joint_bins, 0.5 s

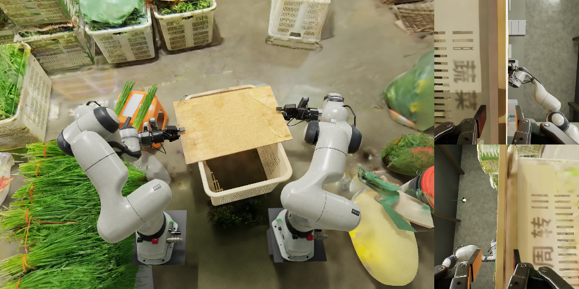R joints -22 86 -10 -57 84 71 -55, 642 -327 -1, 13 99 1, 1 1 -100, 44. L joints 39 64 -17 -107 -68 101 75, 520 213 -6, 21 -98 0, 1 0 100, 41. Camera -197 45 1205, 46 -1 -89, -2 -100 0

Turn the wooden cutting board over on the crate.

128 128 128 127 128 128 128 0 127 127 129 127 127 128 128 0
